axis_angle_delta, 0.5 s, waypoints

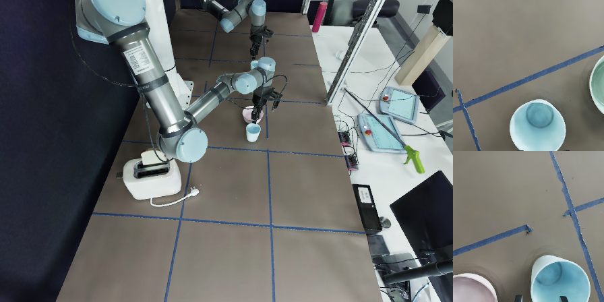R 523 -292 123, -4 -9 -99, -36 -93 10, 40. L 520 243 148, 4 10 -99, -36 -93 -11, 40. Camera 418 -1135 1015, -3 58 -82, 100 6 1

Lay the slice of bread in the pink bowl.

right position: 0.2 0.1 0.6; rotation: 0.80 -0.50 -0.32 0.1; gripper: 4.0
left position: 0.1 0.7 0.7; rotation: -0.40 -0.62 0.67 0.1; gripper: 4.0
